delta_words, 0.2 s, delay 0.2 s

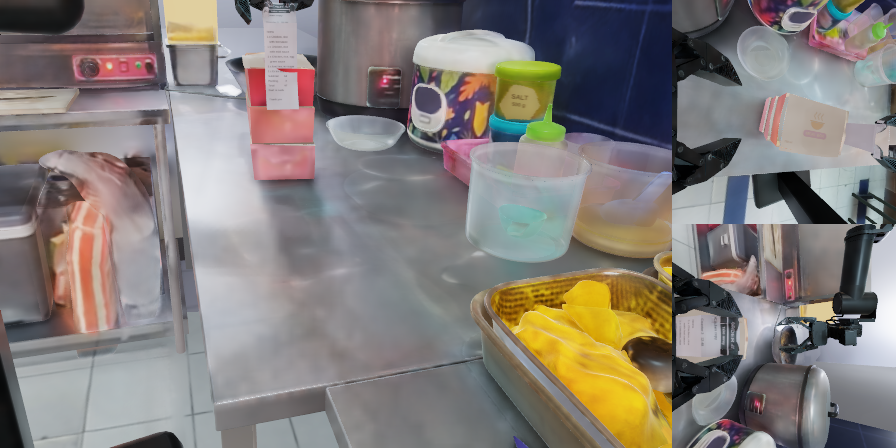R -98 78 1101, -18 34 92, 98 0 20, 55. L -145 136 1346, 17 88 -44, -93 0 -37, 75. Camera 399, 1 41 91, 100 -3 0

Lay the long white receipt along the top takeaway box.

R left 5 down 10 away 23 tipaway 0 close 6 L right 0 tipaway 0 close 1
